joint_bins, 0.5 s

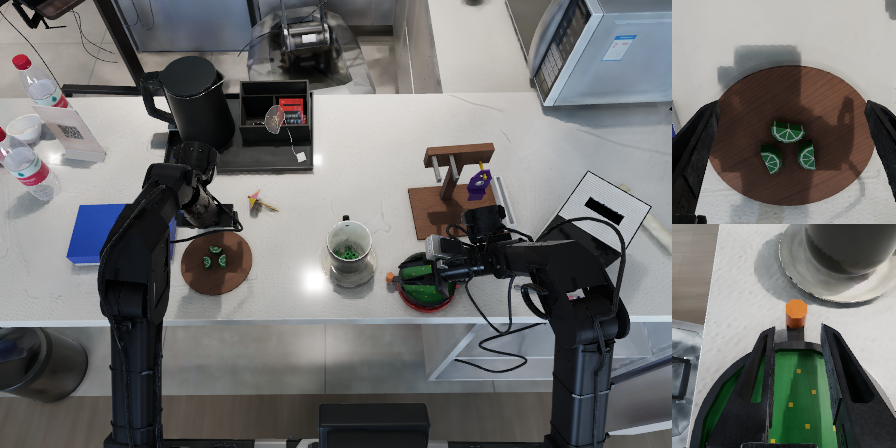R joints 12 130 -67 2 59 -63, 366 -106 51, 0 89 -46, 100 -1 -1, 27. L joints -6 138 -115 52 1 -5, 470 287 55, 22 -1 -98, 1 -100 1, 85. Camera 2 28 918, 48 1 -88, 1 -100 0

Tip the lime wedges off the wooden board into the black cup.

140 131 139 97 123 147 65 128 141 135 109 128 128 215
